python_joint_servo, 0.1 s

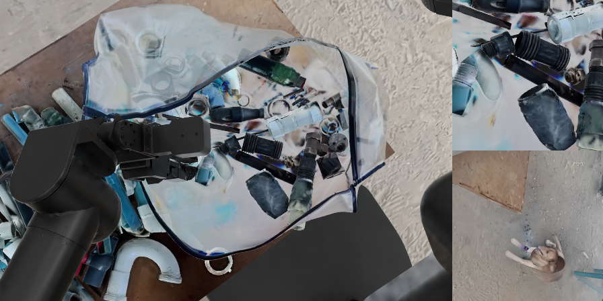R joints 23 -11 -31 -155 1 72 47, 366 -326 241, 78 24 -58, 28 -96 -2, 105. L joints -51 59 -76 -110 1 13 -67, 330 153 91, -21 -37 -91, -87 49 0, 9. Camera 164 182 970, 17 -11 -98, -54 -84 0
right.servo_j([0.403, -0.199, -0.544, -2.704, 0.011, 1.254, 0.822])
right.gripper.move(0.105)
left.servo_j([-0.888, 1.034, -1.321, -1.918, 0.017, 0.228, -1.164])
left.gripper.move(0.009)

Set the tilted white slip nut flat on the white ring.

left.servo_j([-0.845, 1.128, -1.333, -2.045, 0.012, 0.256, -1.119])
left.gripper.move(0.000)
